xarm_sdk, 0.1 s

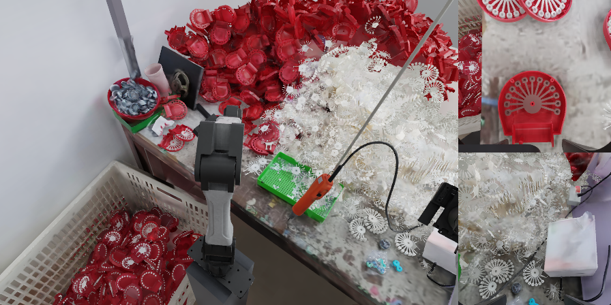R 340 -196 658, 72 2 -69, 3 -100 0, 74. L 271 413 460, 3 45 -89, 100 -4 1, 69. Camera -202 7 1302, 49 39 -78, 62 -78 0
right.set_servo_cartesian([339.9, -196.5, 658.4, 179.8, -46.4, 1.8])
right.set_gripper_position(850)
left.set_servo_cartesian([271.3, 413.4, 460.0, 179.5, -26.6, 87.8])
left.set_gripper_position(788)

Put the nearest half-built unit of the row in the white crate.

right.set_servo_cartesian([339.8, -196.5, 658.3, 179.8, -46.4, 1.8])
left.set_gripper_position(448)
